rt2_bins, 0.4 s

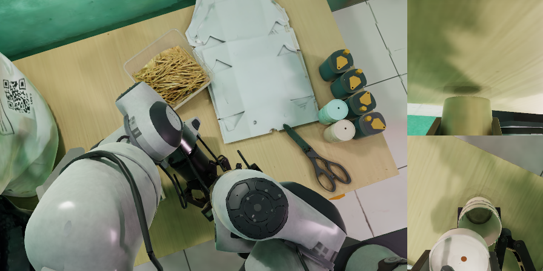R 296 -17 133, 5 2 -100, -43 90 0, 51. L 274 -9 37, -76 -39 -53, 46 -89 0, 45. Camera 316 32 869, 15 -4 -99, -28 -96 0

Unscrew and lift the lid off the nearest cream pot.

0 129 124 128 128 129 124 224 128 128 128 128 128 128 241
